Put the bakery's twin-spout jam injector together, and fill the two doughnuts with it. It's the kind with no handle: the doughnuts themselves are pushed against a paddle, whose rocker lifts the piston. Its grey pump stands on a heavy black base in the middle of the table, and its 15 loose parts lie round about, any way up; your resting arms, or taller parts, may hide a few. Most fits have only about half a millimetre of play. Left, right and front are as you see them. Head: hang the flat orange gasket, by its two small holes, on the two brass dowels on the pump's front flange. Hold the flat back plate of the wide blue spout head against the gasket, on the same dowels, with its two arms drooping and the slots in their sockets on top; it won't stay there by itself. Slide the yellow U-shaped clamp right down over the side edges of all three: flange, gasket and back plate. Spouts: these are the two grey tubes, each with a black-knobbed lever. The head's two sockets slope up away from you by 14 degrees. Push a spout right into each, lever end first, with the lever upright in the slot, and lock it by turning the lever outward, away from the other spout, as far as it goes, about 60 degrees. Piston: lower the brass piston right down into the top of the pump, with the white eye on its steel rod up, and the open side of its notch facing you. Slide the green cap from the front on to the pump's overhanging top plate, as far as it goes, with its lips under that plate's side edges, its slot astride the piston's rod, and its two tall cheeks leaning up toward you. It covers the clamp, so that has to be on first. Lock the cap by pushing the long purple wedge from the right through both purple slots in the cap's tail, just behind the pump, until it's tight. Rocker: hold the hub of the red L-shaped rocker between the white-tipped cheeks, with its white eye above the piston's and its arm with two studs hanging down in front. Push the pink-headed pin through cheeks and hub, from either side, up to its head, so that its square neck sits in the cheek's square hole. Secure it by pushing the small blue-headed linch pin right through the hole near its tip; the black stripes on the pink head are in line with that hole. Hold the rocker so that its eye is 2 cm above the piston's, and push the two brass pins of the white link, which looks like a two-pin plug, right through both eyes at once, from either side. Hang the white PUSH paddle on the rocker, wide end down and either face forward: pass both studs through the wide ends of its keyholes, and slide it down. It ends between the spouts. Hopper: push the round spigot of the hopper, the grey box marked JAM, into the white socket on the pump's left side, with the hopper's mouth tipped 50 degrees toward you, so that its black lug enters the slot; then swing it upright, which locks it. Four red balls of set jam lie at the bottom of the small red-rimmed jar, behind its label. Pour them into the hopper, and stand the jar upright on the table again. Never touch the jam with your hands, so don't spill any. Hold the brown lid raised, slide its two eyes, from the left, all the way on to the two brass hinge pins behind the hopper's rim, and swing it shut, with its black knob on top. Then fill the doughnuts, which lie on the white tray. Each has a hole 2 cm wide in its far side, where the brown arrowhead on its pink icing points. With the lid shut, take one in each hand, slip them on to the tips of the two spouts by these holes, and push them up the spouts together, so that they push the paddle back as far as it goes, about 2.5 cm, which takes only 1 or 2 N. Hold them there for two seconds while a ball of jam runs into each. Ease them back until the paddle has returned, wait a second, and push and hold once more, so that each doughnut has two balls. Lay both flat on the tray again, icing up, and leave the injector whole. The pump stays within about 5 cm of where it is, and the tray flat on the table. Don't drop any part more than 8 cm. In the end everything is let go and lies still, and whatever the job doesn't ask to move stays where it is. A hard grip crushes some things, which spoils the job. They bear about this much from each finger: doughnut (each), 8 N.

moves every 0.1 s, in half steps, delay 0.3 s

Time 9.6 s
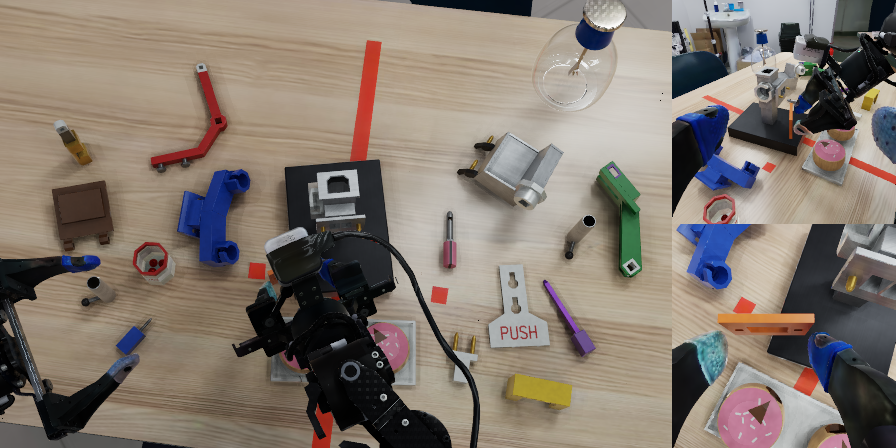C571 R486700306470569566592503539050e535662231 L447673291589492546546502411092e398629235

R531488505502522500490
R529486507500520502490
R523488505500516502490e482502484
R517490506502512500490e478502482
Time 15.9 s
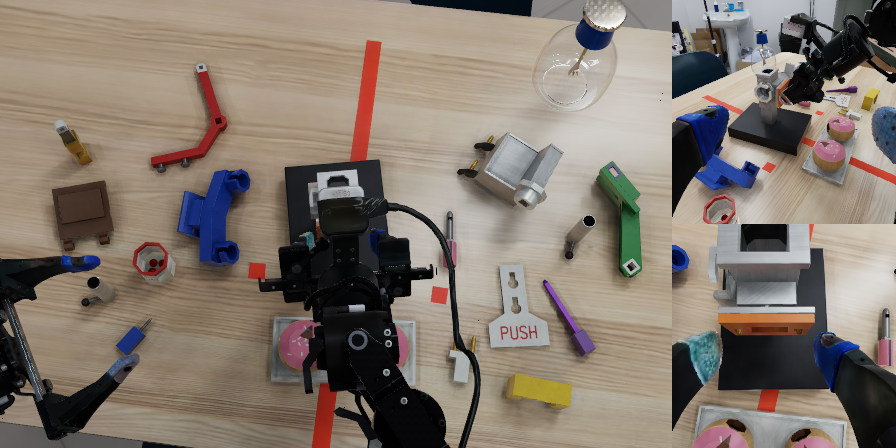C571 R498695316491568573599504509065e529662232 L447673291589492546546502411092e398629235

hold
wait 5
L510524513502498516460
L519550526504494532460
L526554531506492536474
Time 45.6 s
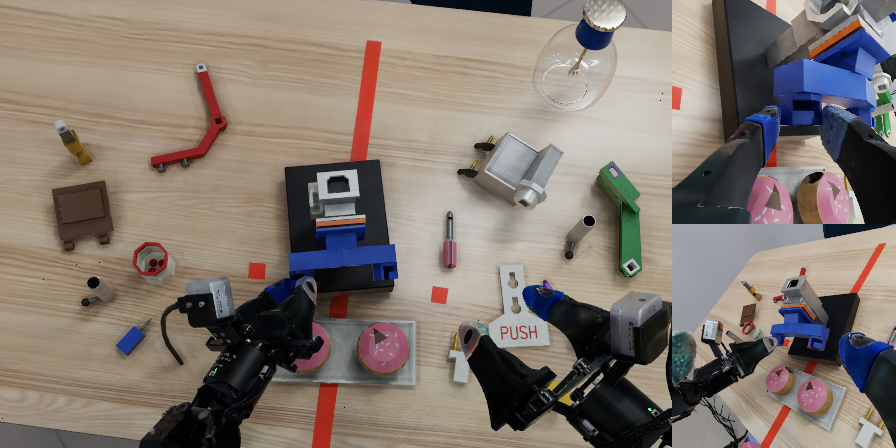C571 R531662289435517574567559546090e566629200 L486708303542532585574434488026e437660222

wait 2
R509528495493508489500
R521558492485516478500
R515544492488514485500
R513542490488514487500
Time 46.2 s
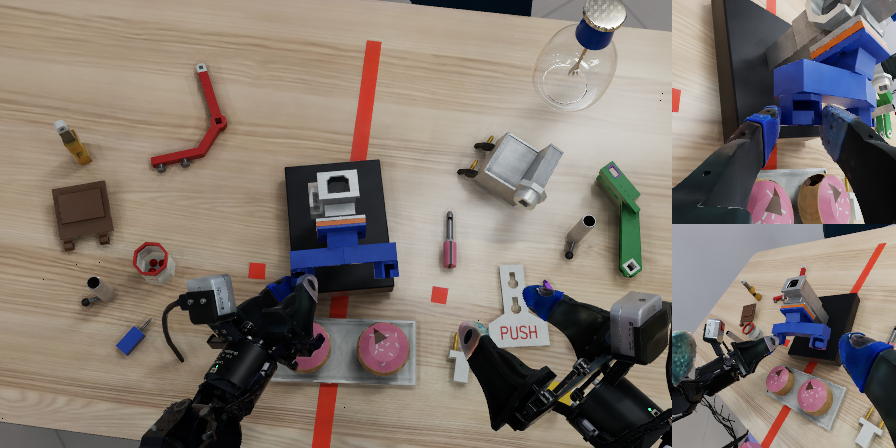C571 R532662289435519574568558545090e566629200 L487708303542532585574434488026e437660223

R521558488483518478500e495498493
R513544488486512485500e500496496
R513540486488510485500
R522554485483516478500
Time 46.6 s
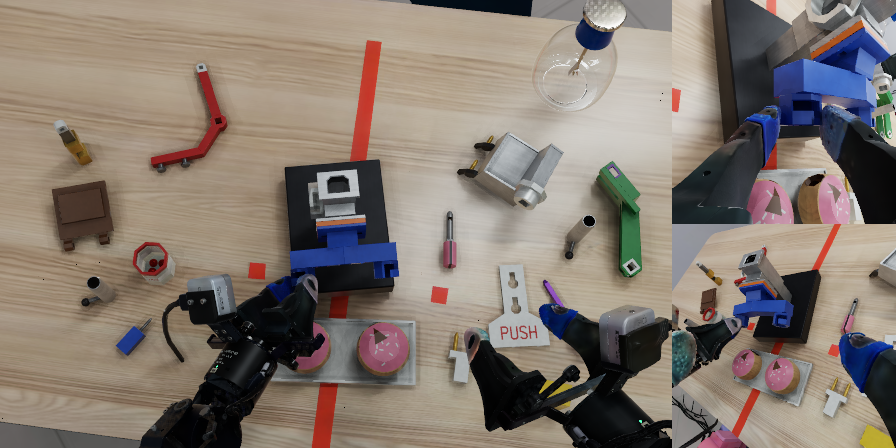C571 R536673288448534578580550531090e564630198 L487708303542532585574434488026e437660223

R515538488488514485500
R513538486488512485500
R522552481484518480500
R527562475479522476500
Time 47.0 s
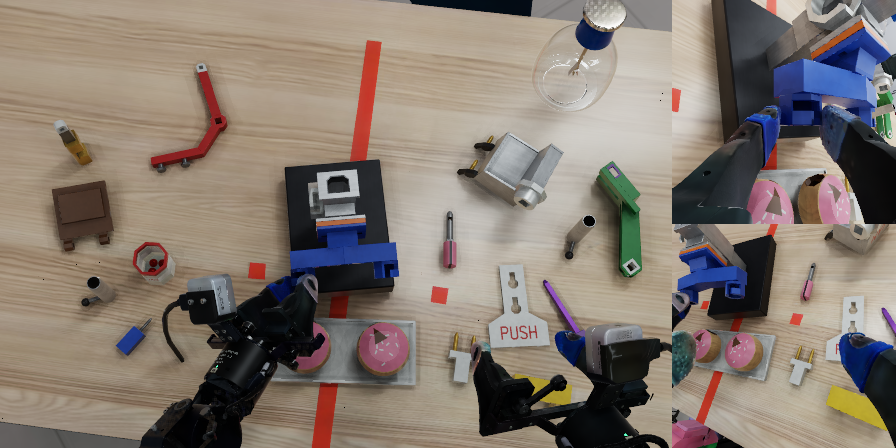C571 R540682285461549578589541518090e563630197 L487708303542532585574434488026e437660223

R529562474479522474500
R531562472479522474500
R529558473479520476500
R518538482486512485500
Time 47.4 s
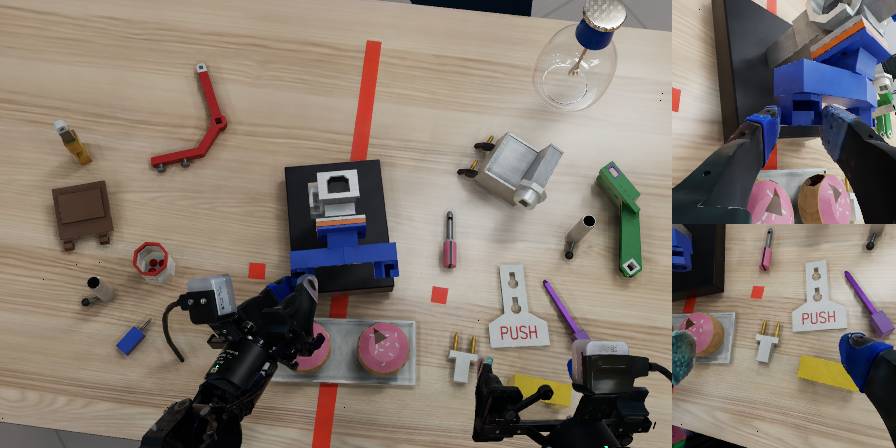C571 R545692281480562576596528502090e560632196 L487708303542532585574434488026e437660223

R512532484491510489500
R514534482488512487500
R512536481487512489500
R511530487491510491500
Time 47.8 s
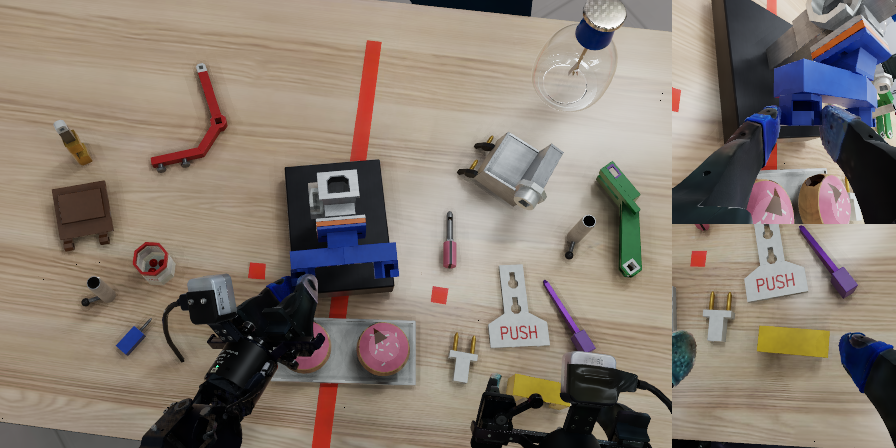C571 R550701277499572569599513489090e557636196 L487708303542532585574434488026e437660223

R505518491495506494500
R502516500
R501514508
R501516508
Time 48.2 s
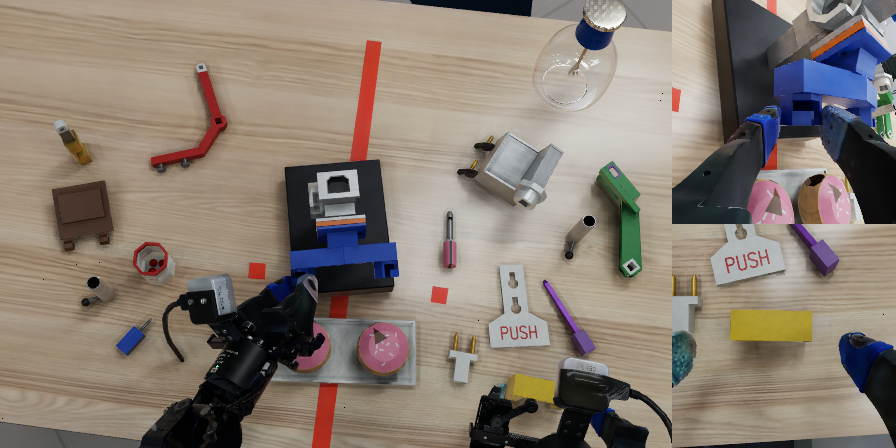C571 R553707274509576564598504482090e555639197 L487708303542532585574434488026e437660223

R499516506
R499516506
R498510504
R498506504
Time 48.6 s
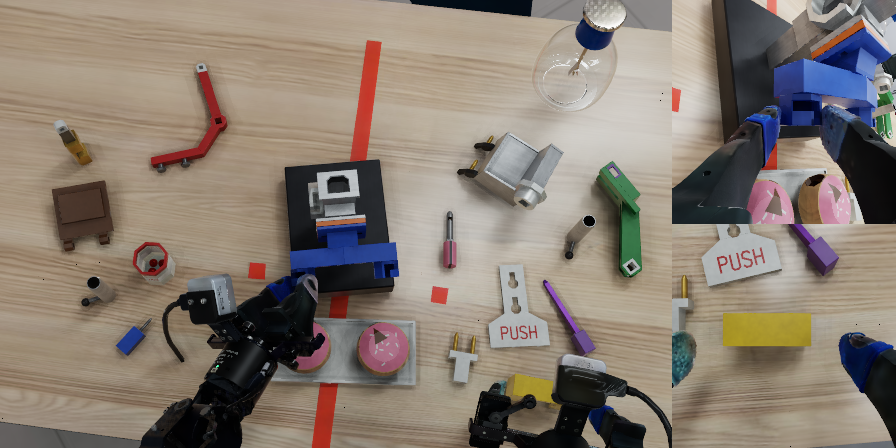C571 R553709275510576564598503480090e554641198 L487708303542532585574434488026e437660223

R498506502
R496506502
R496506500
R498504500
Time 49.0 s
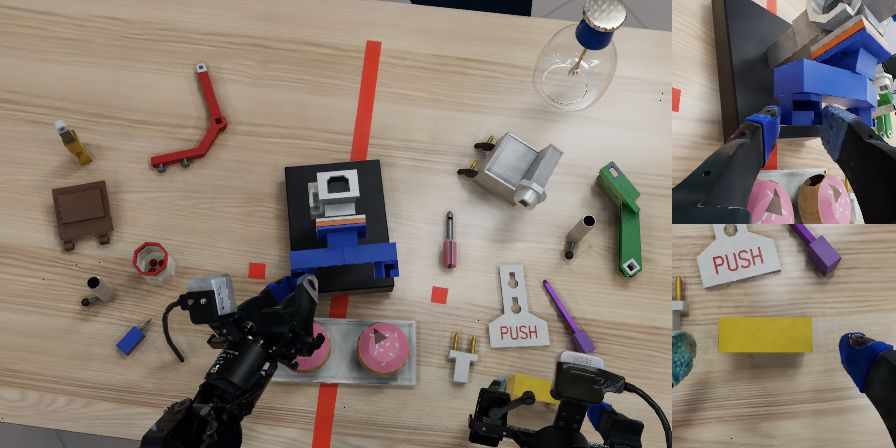C571 R554711276510576564598503480090e554643199 L487708303542532585574434488026e437660223

hold
hold
hold
R498506504
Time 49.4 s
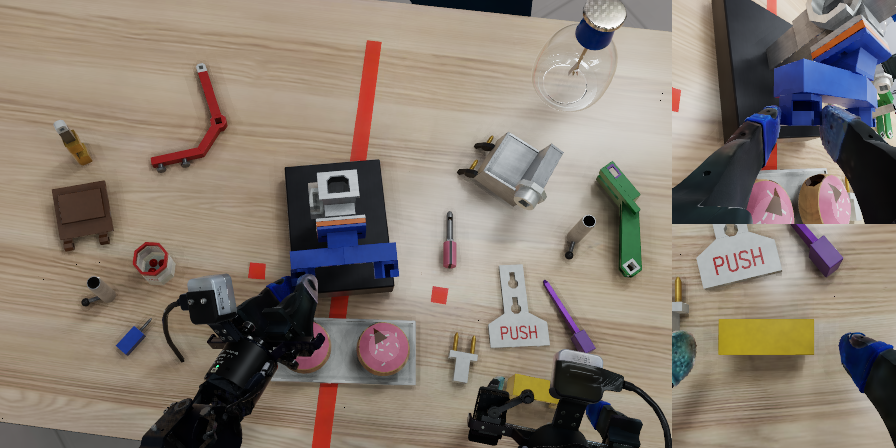C571 R554711277510576564598503480090e553643200 L487708303542532585574434488026e437660223

R499512506
R499514506498498500500
R498514504
R499508506
R498504502
R500502500500500500460
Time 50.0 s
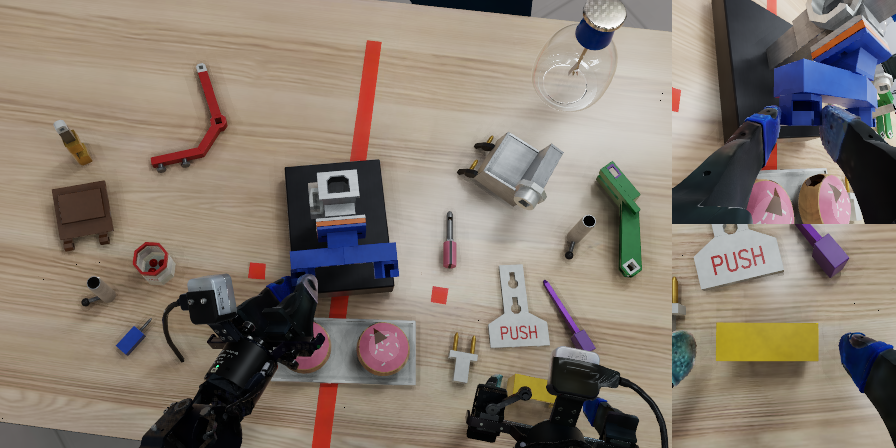C571 R553714278510577563598503481090e553645201 L487708303542532585574434488026e437660223

R500502498500500500460
R500502498500500500471
R498502498498500500486
R498502498498500500486
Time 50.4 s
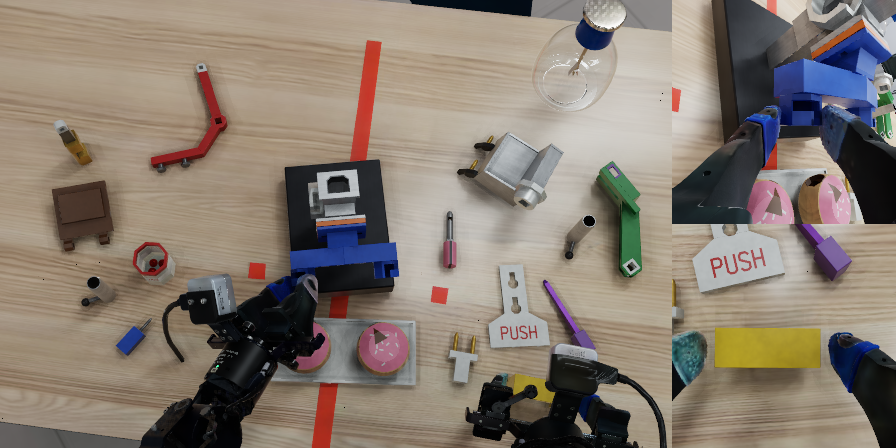C571 R554714278510577563598503481069e553645202 L487708303542532585574434488026e437660223

R500500500500500500486
R500482500
R502464500
R502450502
R507446505
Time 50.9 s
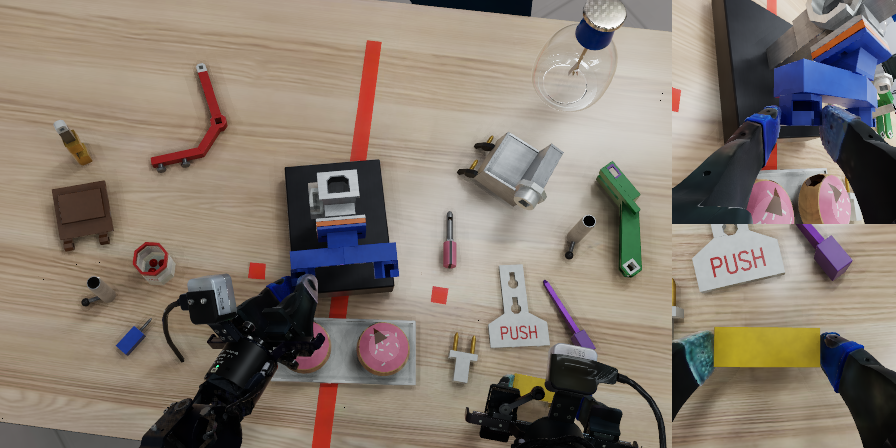C571 R553714278509577563598503481062e553645201 L487708303542532585574434488026e437660223

R503466506
R503484506
R502496502
R504496502
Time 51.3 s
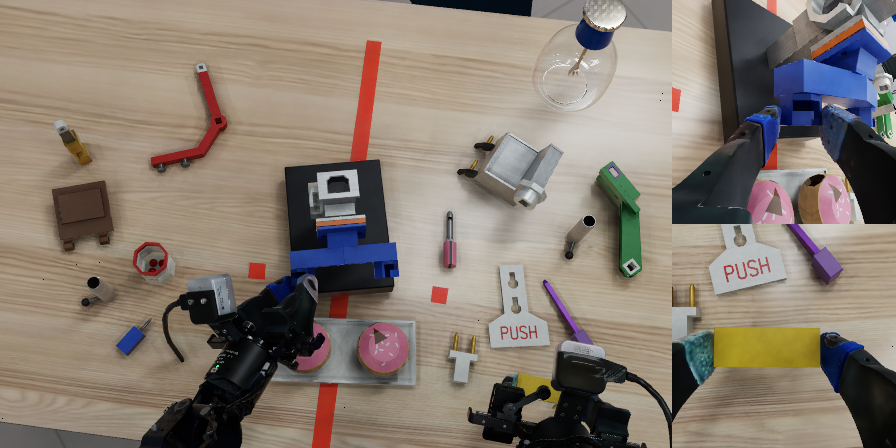C571 R553707278509577563598504481062e555642199 L487708303542532585574434488026e437660223

R504494504
R504494504
R502496502
hold
hold
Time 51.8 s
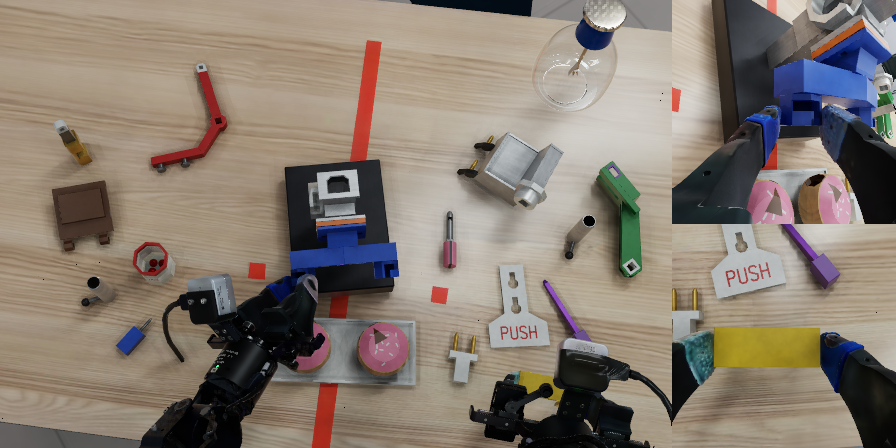C571 R553706278509577563598504481062e555641199 L487708303542532585574434488026e437660223

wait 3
R478488519500498500490
R458478537500494502490
R442468553504490504490
R463480532504494502490
R461480531504492502490
